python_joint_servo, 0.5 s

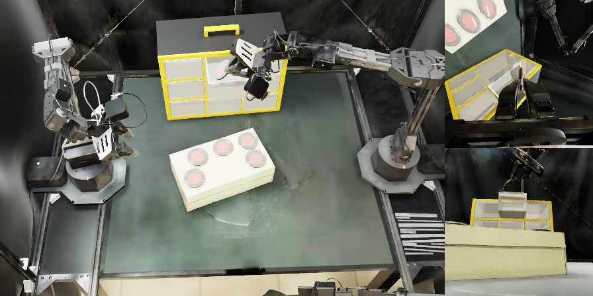R joints -9 3 -11 -12 52 -89, 126 44 342, 26 68 -68, 2 71 71, 11. L joints -77 -52 43 46 97 -84, -56 305 265, 14 -68 -72, 97 23 -2, 61. Camera -747 101 1264, 56 -3 -83, -4 -100 0
right.servo_j([-0.155, 0.046, -0.199, -0.205, 0.913, -1.552])
right.gripper.move(0.011)
left.servo_j([-1.338, -0.910, 0.752, 0.803, 1.686, -1.459])
left.gripper.move(0.061)

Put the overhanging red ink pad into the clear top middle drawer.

right.servo_j([-0.248, 0.096, -0.312, -0.085, 0.984, -1.690])
right.gripper.move(0.000)
left.servo_j([-1.346, -0.894, 0.743, 0.817, 1.691, -1.459])
